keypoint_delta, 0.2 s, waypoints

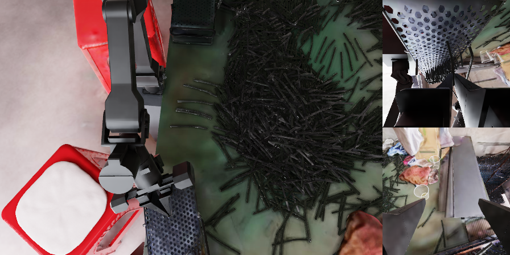R 169 481 -350, 75 66 -8, -10 -1 -99, 86. L -54 586 -39, 39 58 -71, 92 -21 33, 2. Camera 747, 0 97 26, 100 0 0

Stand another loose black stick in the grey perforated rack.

R500500500 L500512500496502499504500502
